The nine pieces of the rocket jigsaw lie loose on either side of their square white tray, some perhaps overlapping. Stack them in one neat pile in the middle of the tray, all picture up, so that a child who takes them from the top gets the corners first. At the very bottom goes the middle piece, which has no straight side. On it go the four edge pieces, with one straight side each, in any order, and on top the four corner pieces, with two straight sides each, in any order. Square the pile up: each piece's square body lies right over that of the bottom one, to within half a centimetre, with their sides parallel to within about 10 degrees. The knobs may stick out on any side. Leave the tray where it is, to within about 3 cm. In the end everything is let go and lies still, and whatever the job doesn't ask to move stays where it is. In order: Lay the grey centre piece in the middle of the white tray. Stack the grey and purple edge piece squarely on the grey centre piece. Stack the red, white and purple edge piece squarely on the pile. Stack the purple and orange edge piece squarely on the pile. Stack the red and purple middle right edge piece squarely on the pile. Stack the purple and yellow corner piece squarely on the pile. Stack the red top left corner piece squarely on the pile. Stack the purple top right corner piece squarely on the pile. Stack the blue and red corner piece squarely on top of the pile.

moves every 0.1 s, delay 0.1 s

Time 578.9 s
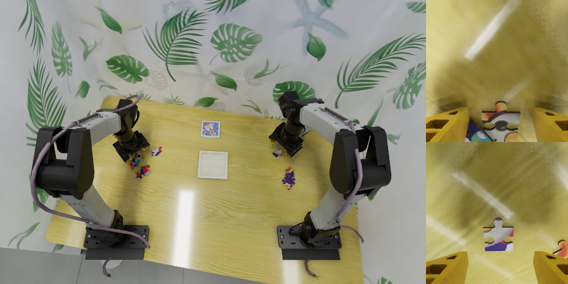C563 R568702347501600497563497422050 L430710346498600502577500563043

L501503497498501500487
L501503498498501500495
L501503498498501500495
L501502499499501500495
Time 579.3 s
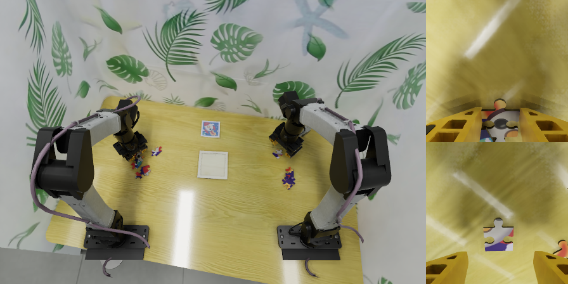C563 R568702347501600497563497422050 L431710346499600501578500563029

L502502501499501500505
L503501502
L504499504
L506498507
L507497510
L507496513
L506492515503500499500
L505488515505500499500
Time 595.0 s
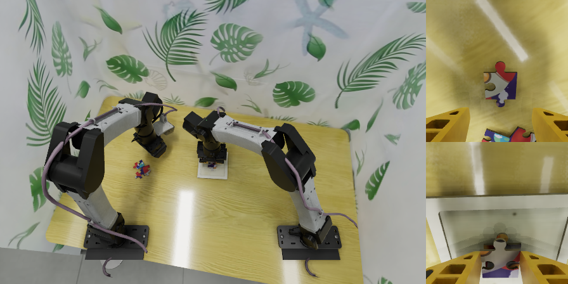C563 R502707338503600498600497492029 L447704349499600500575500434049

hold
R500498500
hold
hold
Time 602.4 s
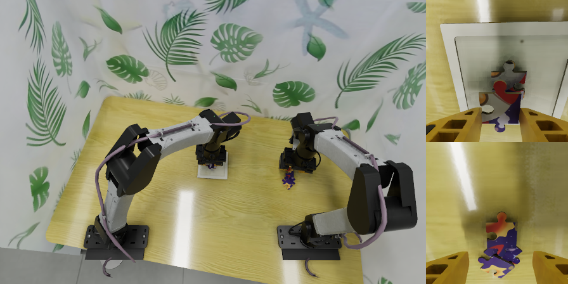C563 R574702327502600498598498481049 L500704333497600497600502492029

L504505503
L503504502
L504501503503500499500
L504499503503500499500
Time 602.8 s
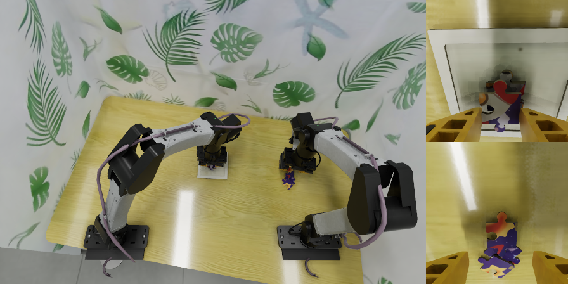C563 R574702327502600498598498481049 L501707333498600498600502493029

L504498503503500499500
L504498502
L504496502
L504495502
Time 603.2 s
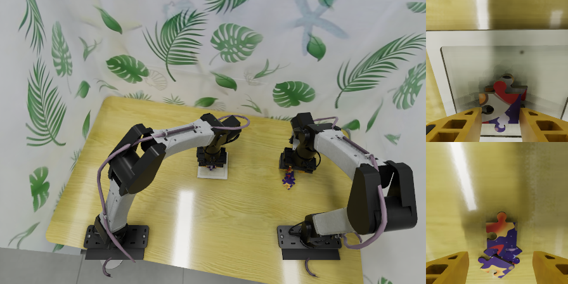C563 R574702327502600498598498481049 L500708333498600498600502493029

L505494503
L505494503
L505494503
L505494503
L504494504
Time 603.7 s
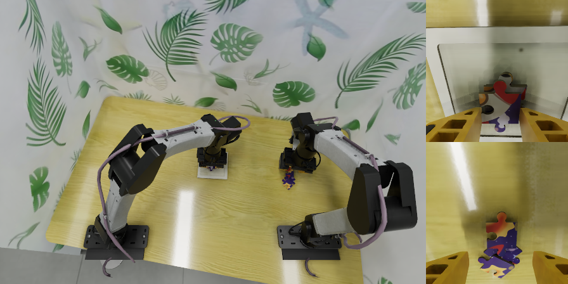C563 R574702327502600498598498481049 L501709332498600498600502493029

L503494504
L503494505
L503494505
L503494504
L502495504
L502496503
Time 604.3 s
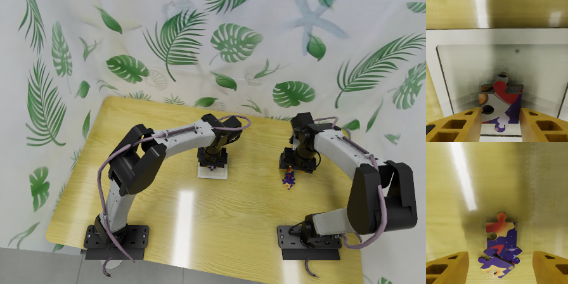C563 R574702327502600498598498481049 L501708333498600499600502493029

L501497502
L501497501
L500498500
L500498500
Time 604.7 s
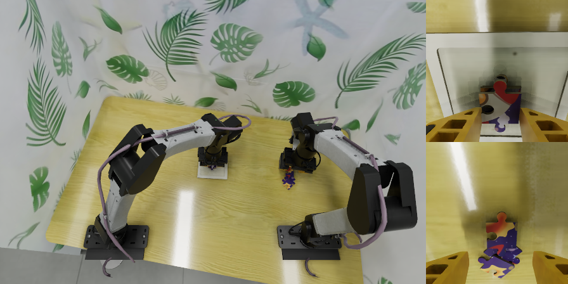C563 R574702327502600498598498481049 L502708333498600499600502493029

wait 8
L500499500500500500516
L500499500500500500516
L500500500500500500509
hold
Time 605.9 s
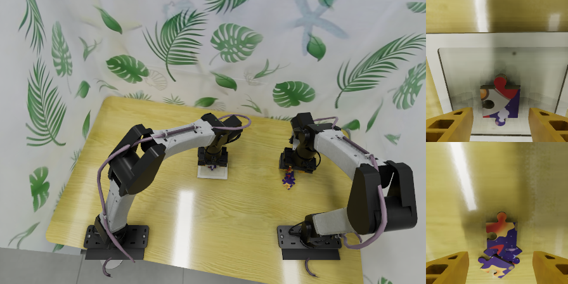C563 R574702327502600498598498481049 L502707333499600500600501493044

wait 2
R500501499 L501495501501500499506
R500502497 L502491501501500498506
R500504495 L502479502503500495500
R500505495 L502469503505501493500
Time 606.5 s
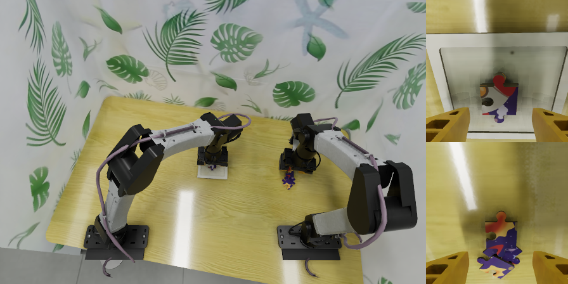C563 R574703326502600498598498481049 L502706334500600501600500493049

R500507497 L492462502505504493500
R500508498 L480462500505507495500
R500509499 L460475494502514500500
R500510499 L444488492500518505500
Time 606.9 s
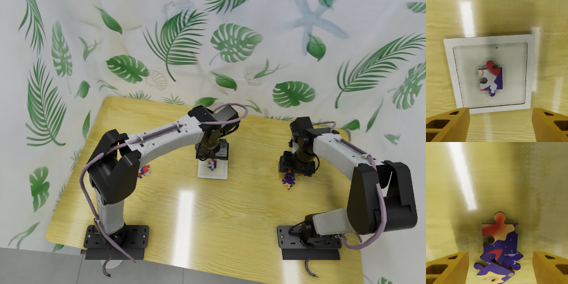C563 R574706325502600499598498481049 L500689335512599511599489487049

R500510499 L431500490498523509500
R500510498 L426505489498527509500
R500508499 L420510487498531509500
R500506499 L418512486497534509500
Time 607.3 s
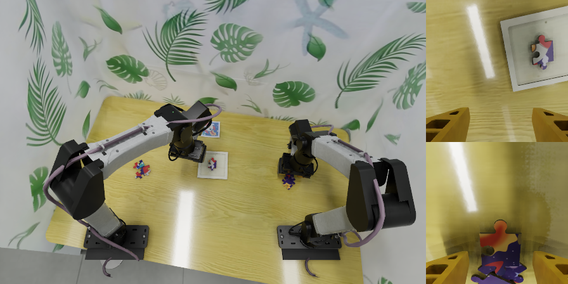C563 R574710325502600499598498481049 L477686332508599509595496468049

R500504499 L419520485496535509500
R500503499 L423526485495536509500
R500503499 L430533485494534508500
R500503499 L438535487494533506500
